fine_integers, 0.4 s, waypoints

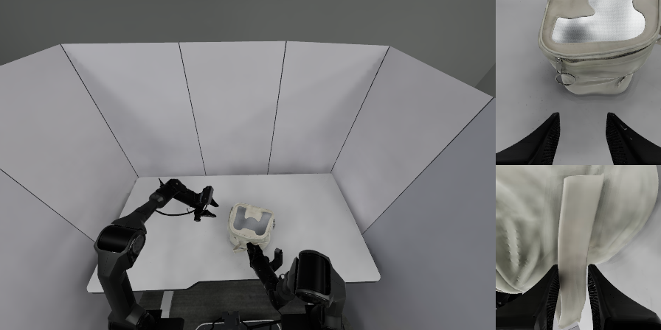R 234 -66 82, 85 39 -36, -37 -5 -93, 24. L 375 86 151, 2 -65 -76, -97 16 -16, 42. Camera -89 -34 904, 70 -3 -71, -3 -100 1
23400,-6598,8182,-16258,11725,-6766,2443,37451,8626,15091,16320,-20371,7641,4227

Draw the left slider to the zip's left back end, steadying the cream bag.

23438,-5991,8266,-16771,10704,-6025,2160,37452,8628,15090,16328,-20374,7644,4132
